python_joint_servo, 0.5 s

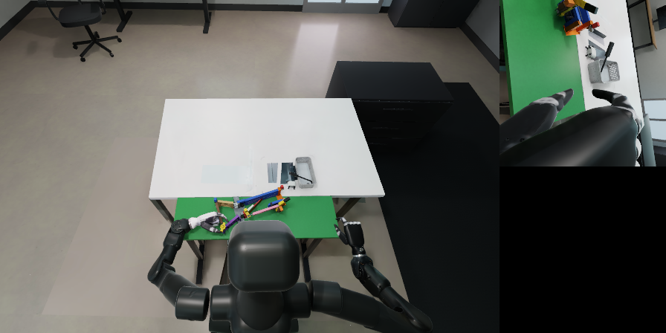R joints 26 -72 11 -30 -13 11 -44, 314 -377 172, 76 39 -52, 61 -14 78, 24, tips 2 91 167, 2 134 185, -10 96 122, -27 101 119, -48 106 117. L joints -25 38 -27 24 -41 -12 -58, 351 140 78, -59 -81 2, 81 -59 1, 54, tips -5 91 166, -4 160 173, 7 110 114, 24 113 115, 42 111 114. Camera -88 40 1249, 56 -3 -83, -4 -100 1
right.servo_j([0.452, -1.251, 0.199, -0.524, -0.234, 0.200, -0.762])
right.gripper.move(0.024)
right.move_thumb(0.002, 0.091, 0.167)
right.move_index(0.002, 0.134, 0.185)
right.move_middle(-0.010, 0.096, 0.122)
right.move_ring(-0.027, 0.101, 0.119)
right.move_little(-0.048, 0.106, 0.117)
left.servo_j([-0.439, 0.659, -0.474, 0.424, -0.709, -0.213, -1.021])
left.gripper.move(0.054)
left.move_thumb(-0.005, 0.091, 0.166)
left.move_index(-0.004, 0.160, 0.173)
left.move_middle(0.007, 0.110, 0.114)
left.move_ring(0.024, 0.113, 0.115)
left.move_little(0.042, 0.111, 0.114)

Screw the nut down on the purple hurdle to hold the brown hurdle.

right.gripper.move(0.026)
left.servo_j([-0.019, 0.665, -0.327, -0.172, -0.550, 0.018, -0.241])
left.gripper.move(0.061)
left.move_index(-0.004, 0.159, 0.173)
